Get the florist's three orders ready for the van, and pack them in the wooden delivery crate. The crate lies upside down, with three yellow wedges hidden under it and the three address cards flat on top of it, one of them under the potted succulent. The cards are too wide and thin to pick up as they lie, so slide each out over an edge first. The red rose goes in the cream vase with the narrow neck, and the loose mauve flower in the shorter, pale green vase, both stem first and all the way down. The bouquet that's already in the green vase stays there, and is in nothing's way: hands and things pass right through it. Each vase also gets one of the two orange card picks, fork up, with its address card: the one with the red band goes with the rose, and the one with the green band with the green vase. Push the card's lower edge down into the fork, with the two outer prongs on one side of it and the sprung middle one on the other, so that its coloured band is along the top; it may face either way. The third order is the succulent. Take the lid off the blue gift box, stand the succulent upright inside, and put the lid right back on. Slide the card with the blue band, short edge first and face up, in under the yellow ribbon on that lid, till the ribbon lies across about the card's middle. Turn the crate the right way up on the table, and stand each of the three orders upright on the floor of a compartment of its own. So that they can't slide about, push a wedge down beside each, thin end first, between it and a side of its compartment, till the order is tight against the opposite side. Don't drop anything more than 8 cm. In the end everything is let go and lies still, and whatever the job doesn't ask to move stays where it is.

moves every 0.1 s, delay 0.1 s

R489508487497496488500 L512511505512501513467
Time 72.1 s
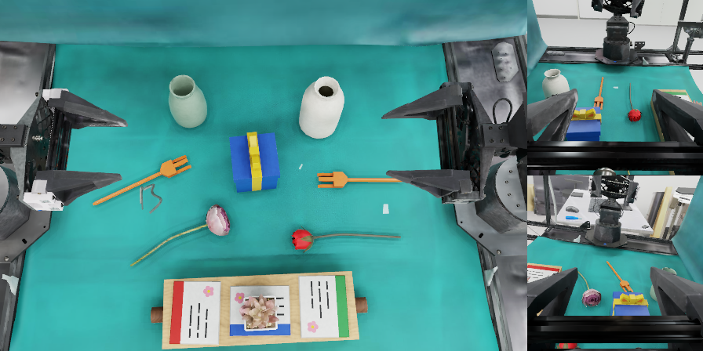C571 R544630305400504500499486599070 L460630303600505503503497400070

R479515475493492477500 L524522510525502526467
R472516465492490470500 L532525516532505533479
R471515462492490468500 L534523519531508534500
R470514462494493468500 L534522518527512535500
R470513463496494468500 L534523517524514535500
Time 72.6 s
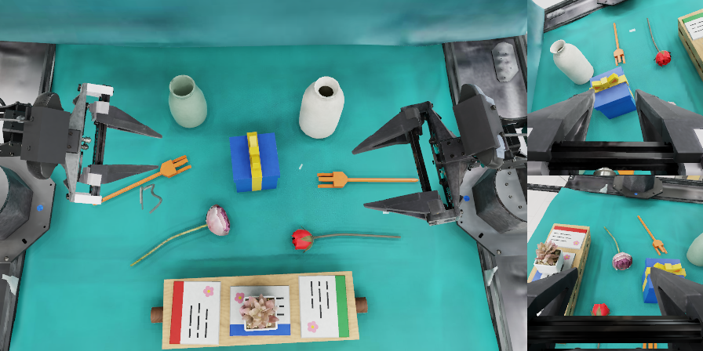C571 R535639295410542488486499599070 L471643307588547505486536408037

R471512462498495468500 L534523516522518534500
R471513462499497467500 L534521516520521534500
R470511460500498468500 L534520518518525534500
R471511459502499468500 L535520518516528534500
R469511458504500469500 L536519519512531533500
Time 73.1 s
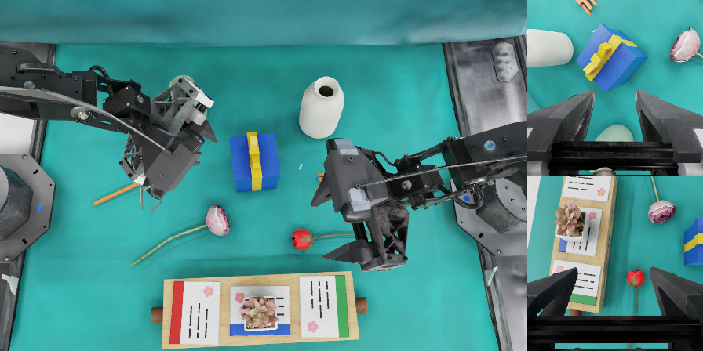C571 R523649279445582485486509599070 L485658314549587504434540437037

R468511457505501469500 L537520519509533533500
R468510457506502471500 L534519518505531528500
R470510458507504474500 L532517517502529524500
R474507463506504481500 L522512512500519515500
R478503468505503486500 L512507508499510507500
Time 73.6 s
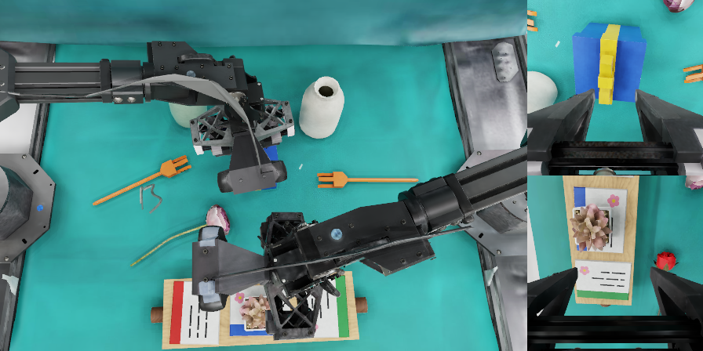C571 R509661262490599496496504600070 L500673321503600500401503483037

R486500479503501493500 L506500505500504501500
R493500487 L504496503
R496496492 L503490503500500497500
R497492495499500503500 L503486503500499496500
R499489496499499503500 L501485501499499497500
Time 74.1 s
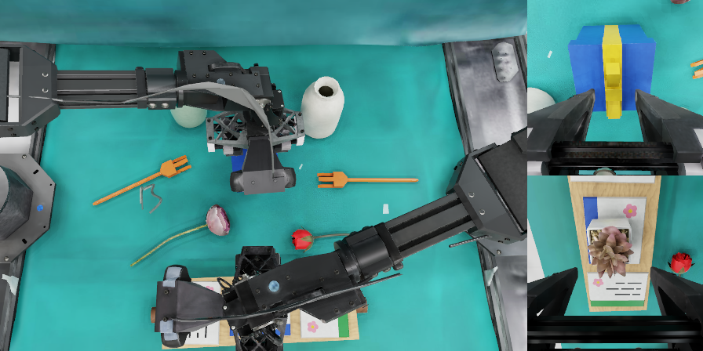C571 R504669256503600501499499600070 L502679322496600500401496490037

R500486496498499504500 L501486502500499497500
R500483496498499504500 L502485502500499496500
R501483496499499504500 L501485502500499497500
R501483497499499503500 L501486502500499497500
R502483496499499503500 L501486502500499497500
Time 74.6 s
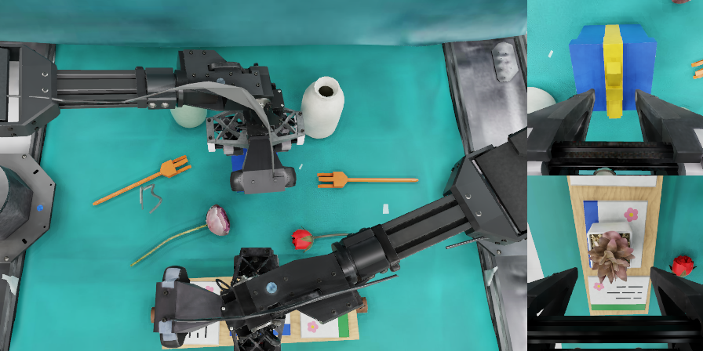C571 R504670256503600501499499600070 L502679322497600500401497490037

R501483497499499503500 L502489501
R500484498499499503500 L502493500
R499488499499500503500 L501497499
R499494499
R498497500
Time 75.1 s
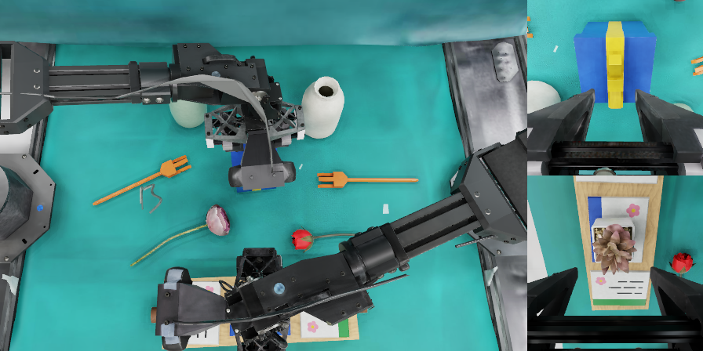C571 R504666255501600500498500600070 L502675322499600500401499489037

hold
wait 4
R500510500499499500500 L500508500
R500519499 L499517501
R502524500500498499500 L498522500
R502524501 L496523501
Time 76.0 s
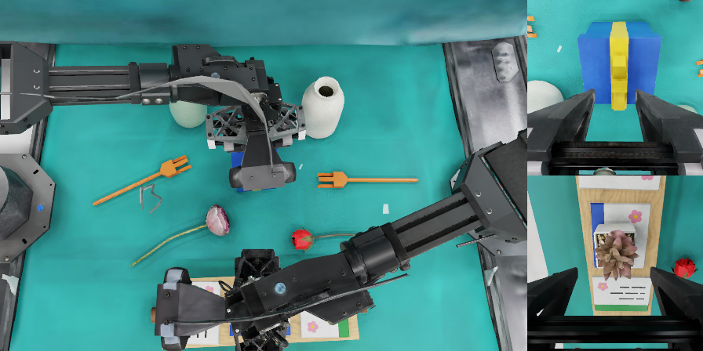C571 R503668254498600499499501600070 L503677323501600500401501489037

R503520500 L496522500
R504518502501498497500 L496521500499500503500
R504516502501498497500 L496518500499500503500
R504513501501499497500 L495515500500500503500
R504513502501499497500 L495514501500500504500
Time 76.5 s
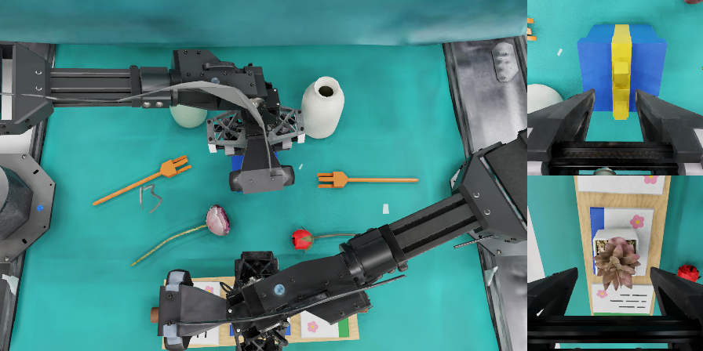C571 R503671254497600499498501600070 L503680322503600500401503489037

R504512502501499497500 L495513500500500504500
R504511502501499497500 L495513500500500504500
R504512502501499497500 L495513500500500504500
R503509502 L496509501
R501508501 L498506500
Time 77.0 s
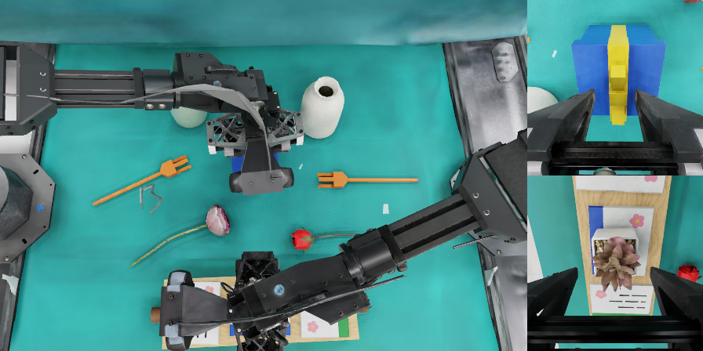C571 R504673255499600499497501600070 L502682323501600500401501489037

R501505500 L499503500
R501503500
hold
hold
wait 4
R500500500500500500460 L500499499500500499470
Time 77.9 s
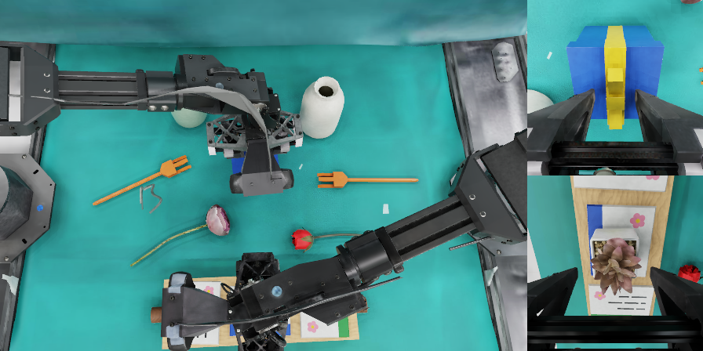C571 R504674255500600500497500600070 L502683323499600500401499489037

R500500501500500500460 L500500499500500499470
R500500500500500500460 L500499499500500499484
R500500500500500500462 L500498499500500499490
R500499500500500500462 L500499500500500499490
R500500501500500500462 L500499499499500500490
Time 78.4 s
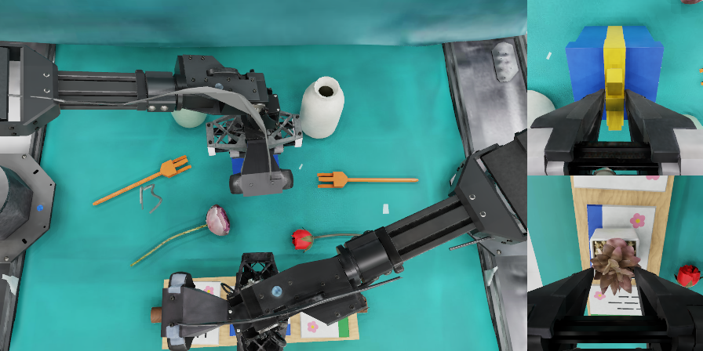C571 R504674255500600500497500600039 L502684323499600500401499489017

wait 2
L501498499
hold
L501490500
L500481500
L499469501
L498458501
L478465499501501500490
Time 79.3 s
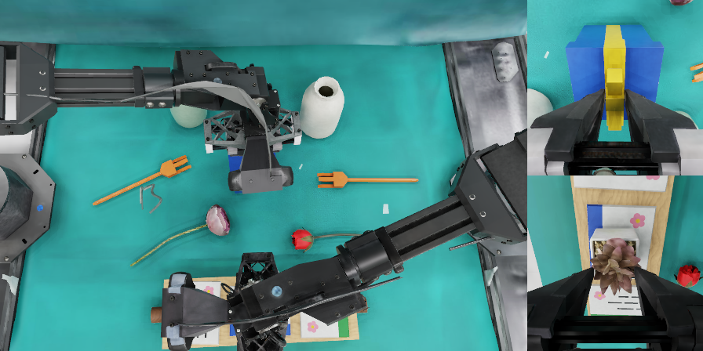C571 R504674255500600500496500600039 L501679322497600499401497488017

L458477495501501501490
L442490494500501503490
L436495493500501503490
R500489502 L435498493
R499478503 L434500493
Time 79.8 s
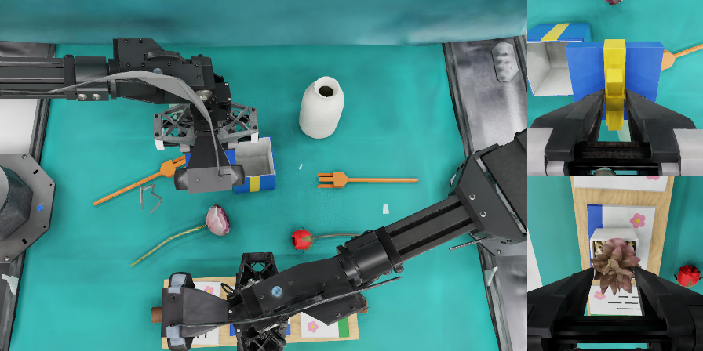C571 R504674255500600500496500600039 L480671318494600498401494489017

R499475522500499499490 L434502493
R495476540500498500490 L434502494501500499490
R494478559 L441504495501500498490
R495480569499501501490 L448504495501500497490
R497482568 L461506497
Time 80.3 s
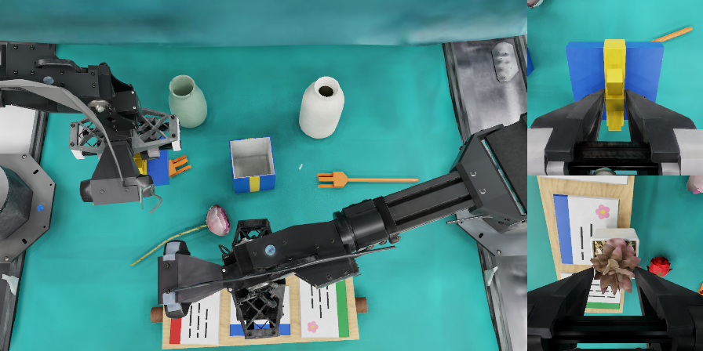C571 R504670269504600501493499600039 L453669314498600499401498489017

R498483567499500501490 L469506498501500499490
R499484564 L483506499
R499484564499499502490 L492507501
R499485565499499503490 L497507502
R498484565499500504490 L498506502
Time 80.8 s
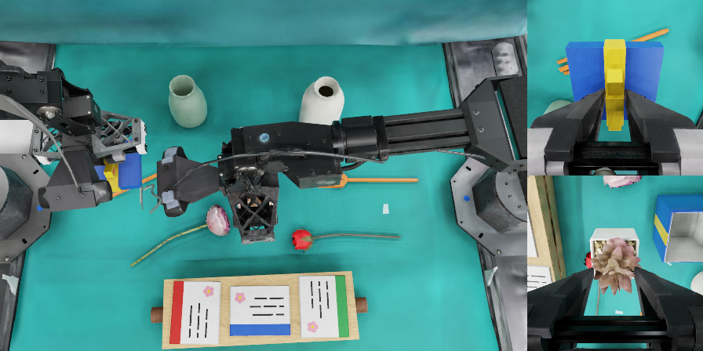C571 R503666298505600500490501600039 L444669313502600500401502489017

R499487561500501505490 L498506502
R498488556500501505490 L498506502
R498494536500500504490 L499506502
R497500519500500504490 L500503502
R496503505500500503490 L500502501
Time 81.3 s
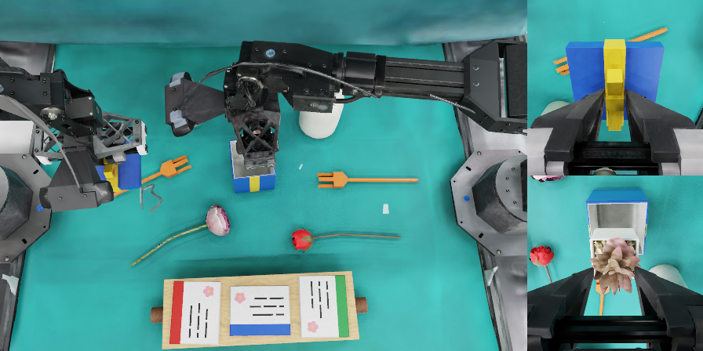C571 R503665323502600499491501600039 L443670313500600500401500489017

R497504500
R498501499
hold
R498497499
R499498499
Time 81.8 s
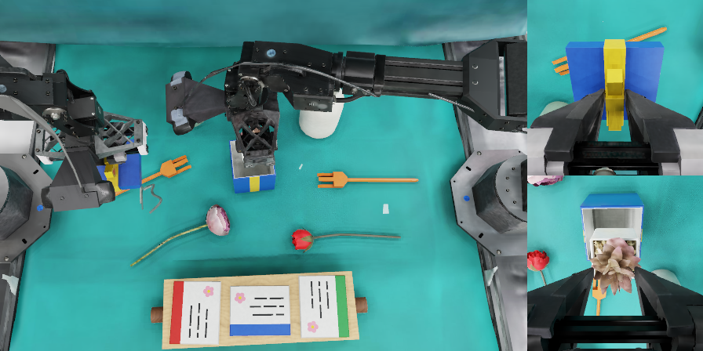C571 R502667323501600499490501600039 L443671313500600500401500489017

hold
R499498500
R499498500
hold
R499498500
R499498499
hold
R499498500
hold
R497505498
R495512498500499501490
R495525497
R499538497
R502548496
R502550497
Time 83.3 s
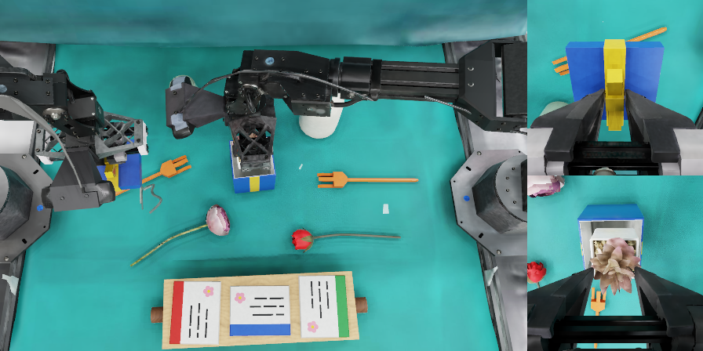C571 R500673323497600500490500600039 L443671313500600500401500489017

R502545497
R503539497
R503530496
R503523497
R503517496
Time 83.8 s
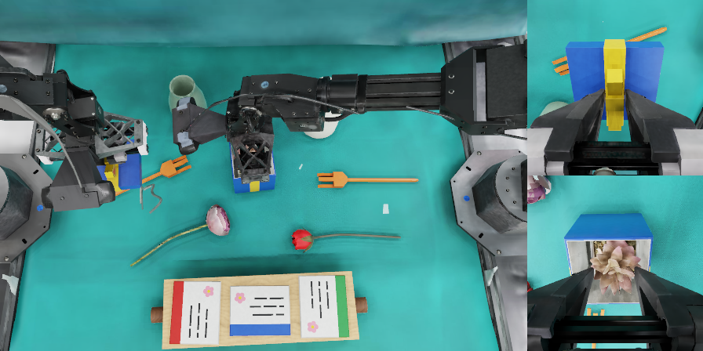C571 R500686323497600500490500600039 L443671313500600500401500489017

R503513496
R504511496
R504511496
R505511497
R503507497
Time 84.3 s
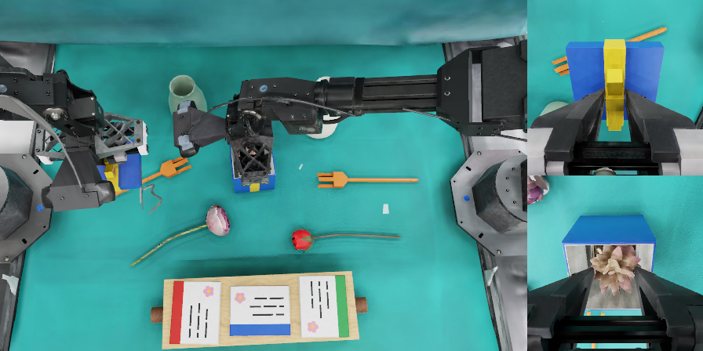C571 R500689323498600499490500599039 L443671313500600500401500489017

R502504498
R500502499
hold
hold
hold
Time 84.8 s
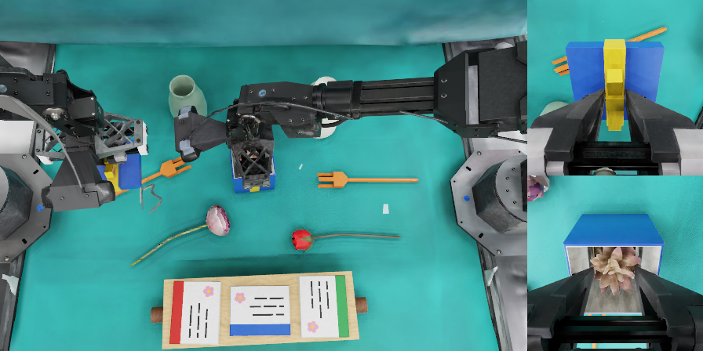C571 R500690322499600499489501599039 L443671313499600500401499489017

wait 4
R500500500500500500514
R501500501500501500508
R500499500500501500506
R500500501500501500505
R500500501500500500505
R500484501500500500505
R500467501500501500505
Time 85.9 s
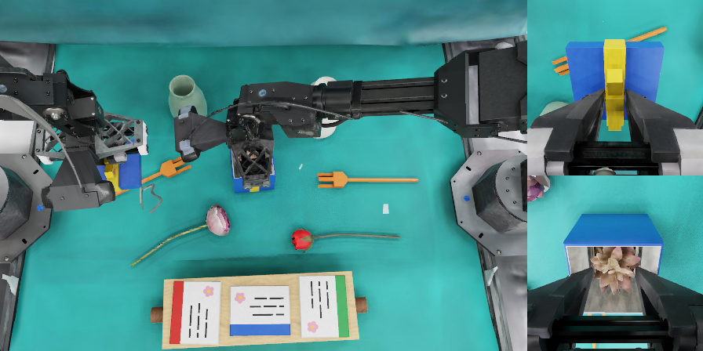C571 R501690322500600499489501599041 L443671313499600500401499489017

R499454497500499501500
R497445495500497503500
R504459477499486502500
R511475458499474501500
R516487443498467500500
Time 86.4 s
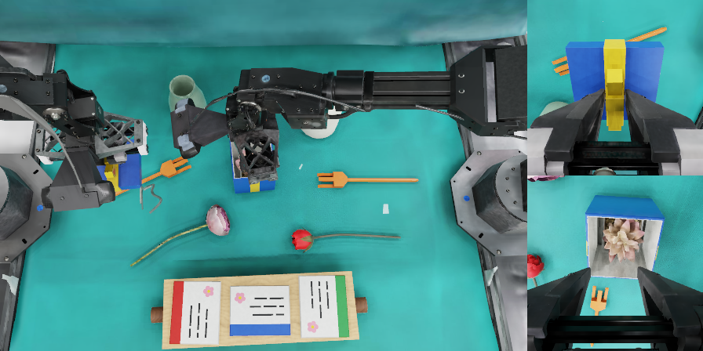C571 R503678319504600499479502598045 L443671313499600500401499489017

R521494437498464498500
R522497439498464499500 L523499502501501505490
R523498442497464499500 L547499504502502511490
R522498442497464499500 L564499505503503512490
R523498441497463499500 L567499505504502511490
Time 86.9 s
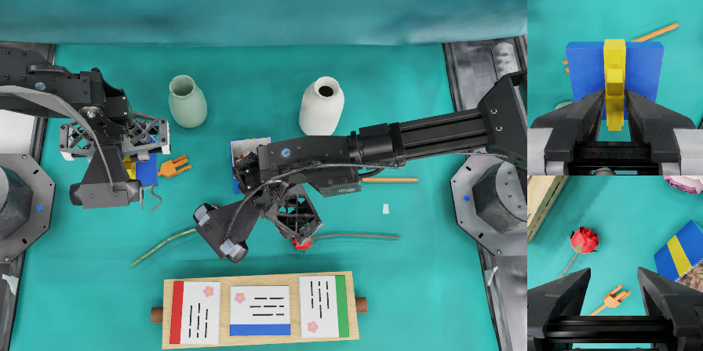C571 R513678293509600499430507571045 L453671315491600501401492490017

R523498441497463500500 L568499506505501508490
R523498441497462501500 L568498506506500505490
R523499442496463501500 L568497506506499503490
R522500443496463501500 L569496506506498500490
R517503458497473501500 L566496505506498498490
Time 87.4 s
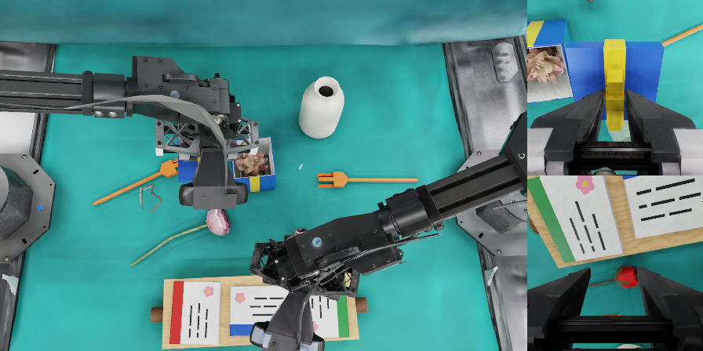C571 R523680267511599501402511518045 L483672318480598508402481490017

R512507471498482501500 L561495504506498496490
R506508487498492500500 L541500503505498496490
R501508497 L525503501503499496490
R501507501 L511503501502499497490
R501505501 L506501500
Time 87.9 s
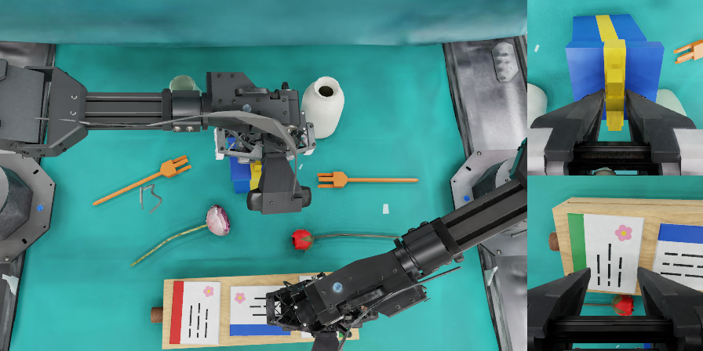C571 R527682257510600500401510496045 L502677320481597513402482487017

R500503501 L503496500
R501503501 L502494499
R500503501 L501493499
R501503501 L500493499
R500503501 L500492500
